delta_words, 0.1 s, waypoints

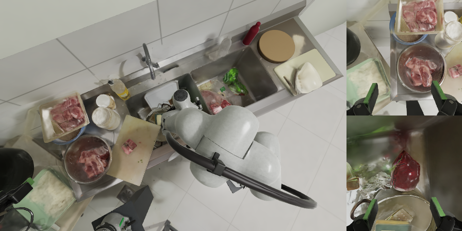R 73 1055 241, 11 99 -5, 33 -8 -94, 90. L -533 587 -117, -22 87 45, 90 0 44, 91. Camera 1282, 0 98 22, 100 0 0

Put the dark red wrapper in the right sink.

R right 9 down 48 near 2 tipright 1 open 1
